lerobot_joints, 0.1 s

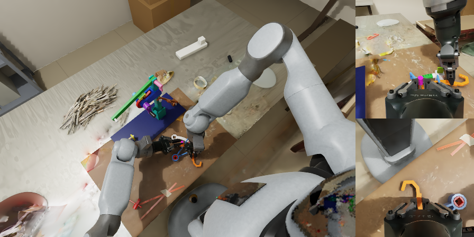R joints 29 73 -112 102 22 -4 -35, 288 -64 24, -22 15 -96, 52 85 1, 12. L joints 40 -58 20 -77 -14 1 65, 380 -53 60, -18 -85 -50, -98 21 1, 12. Camera 138 129 960, 36 -24 -90, -55 -83 0
{"right_j1.pos": 28.9, "right_j2.pos": 72.9, "right_j3.pos": -112.1, "right_j4.pos": 102.0, "right_j5.pos": 21.7, "right_j6.pos": -3.7, "right_j7.pos": -35.1, "right_grip.pos": 11, "left_j1.pos": 39.8, "left_j2.pos": -58.2, "left_j3.pos": 20.0, "left_j4.pos": -77.4, "left_j5.pos": -14.4, "left_j6.pos": 1.3, "left_j7.pos": 65.1, "left_grip.pos": 12}

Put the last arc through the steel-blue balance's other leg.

{"right_j1.pos": 28.7, "right_j2.pos": 73.3, "right_j3.pos": -111.8, "right_j4.pos": 101.0, "right_j5.pos": 22.0, "right_j6.pos": -3.1, "right_j7.pos": -35.5, "right_grip.pos": 0, "left_j1.pos": 39.8, "left_j2.pos": -58.2, "left_j3.pos": 20.0, "left_j4.pos": -77.4, "left_j5.pos": -14.4, "left_j6.pos": 1.3, "left_j7.pos": 65.1, "left_grip.pos": 0}
